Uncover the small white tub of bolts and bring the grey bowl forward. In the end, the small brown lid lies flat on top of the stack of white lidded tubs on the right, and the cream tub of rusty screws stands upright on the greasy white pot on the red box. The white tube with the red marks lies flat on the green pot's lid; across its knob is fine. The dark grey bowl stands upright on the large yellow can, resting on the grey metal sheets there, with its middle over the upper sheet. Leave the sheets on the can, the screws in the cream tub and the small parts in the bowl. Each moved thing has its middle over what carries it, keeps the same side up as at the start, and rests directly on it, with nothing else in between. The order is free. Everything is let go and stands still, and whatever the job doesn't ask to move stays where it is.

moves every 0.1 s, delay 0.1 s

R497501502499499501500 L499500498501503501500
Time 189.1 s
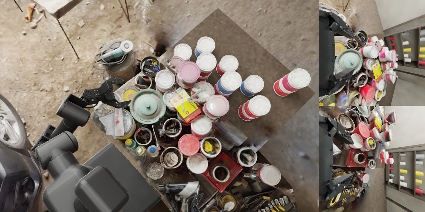C578 R566813203551557564578499438108e463800134 L466814335576559528535500406108e372802260

R495502504 L498501495501506503500
R491502508497498502500 L496503492502510506500
R488504510495497503500e515497491 L495503489503514507500
R485502515494495503500 L493504486504516508494
R482504516494494503500 L492505485504516509494
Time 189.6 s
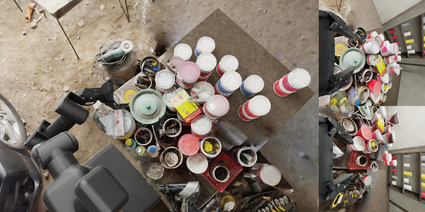C578 R562815206547563562580500440108e468800132 L465814331575564517517506402108e365797266

R479504519494494504500 L492506484504516509492
R477506519493494505500 L492506485504516509494
R478505521496492502500 L492506485504516510494
R487503512494497503500 L495503492502510506500
R486503511492498505500e565468473 L495503492502510505500
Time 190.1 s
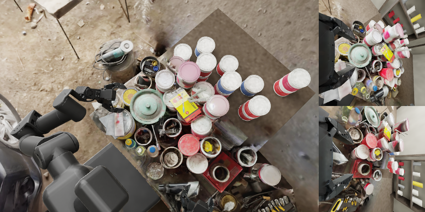C578 R552818214536571560586500449108e478798130 L462816323567574502488514402099e355787276

R481505515489497507495e583459472 L494505488503514507500
R477502514487496508495e593456478 L493505486504517509500
R470497516486494509495e600446480 L493506487504517509494
R465494516484493510500e604436483 L493506488504516509494
R462497513482494511500e604430491 L493506487504516509492
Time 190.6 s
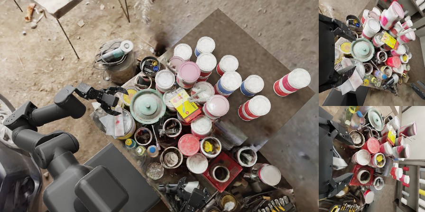C578 R546824223529576558590500456104e493792127 L459818317556582490461516410095e351778285

R462501508480495512500e598432503 L493506486504517509494
R467508502478496512500e586441515 L493506487504517509494
R474514499478497511500e568456527 L494506488504517509500
R482517503481496508500e547476535 L494507488504517509494
R487514513488494504500 L494507488505517508500
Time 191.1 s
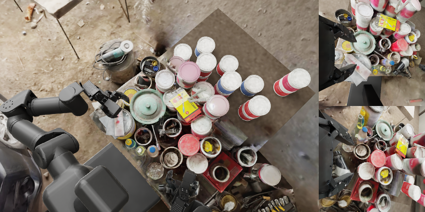C578 R530826231510590542593506464103e523776131 L456820310538591483433514427086e351767297

R485513518492494504500 L494507488505517507494
R485515517493494504500 L494507487505517507500
R486518516492495502494e516496534 L493507488506517507494
R486520516490495500494e517492537 L493507488506518507500
R489521515489495499494 L494507487506518507494
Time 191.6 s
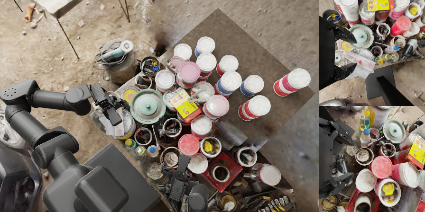C578 R523835238501596527596507472101e532775149 L453823305521596484413511453079e354757308

R491523515490495499500 L495507489506517507500
R494514510495497500500 L497504493503510504500
R495512508496498500500e508489519 L497503494502509503500
R497515507494498499500e510486522 L497504494503510504500
R499514506494497498500 L497503495503510504500e520470519
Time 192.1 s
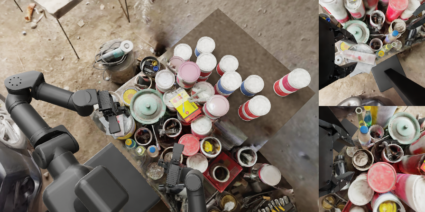C578 R519844243500599514597504476097e536774163 L451826301509599487403506475075e361747317

R498511506496497500500 L498502496503507503500
R499509505497498500500 L498503495502506502494
R499508504497499499500e505490513 L497503495502506502494
R498507503e506488511 L498503496501505502495e515479509
R502504503498499499500 L498502497501504502500e516479509
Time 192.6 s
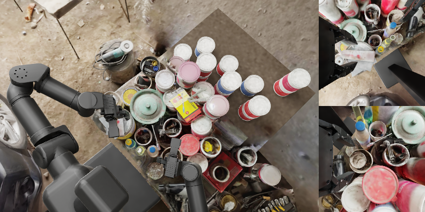C578 R517849245500600507598502479097e537772172 L450827299503600491401502487070e368736323

R500504502 L498501501502503502500
R499505503498499500500 L499501498501503501500
R499506502 L499502497501503501500
R499504502498499500500 L499501497501503501500
R499502501e503493506 L499501498
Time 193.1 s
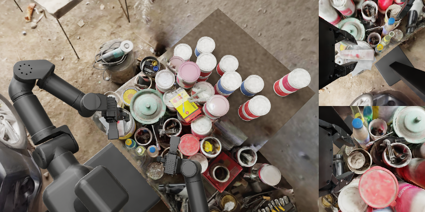C578 R517851246500600504598501481097e538770175 L449828298501600493400500492069e374729326

Re503493503
R502499501
hold
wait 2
R501502500 L499501500
R501504501 L498503499
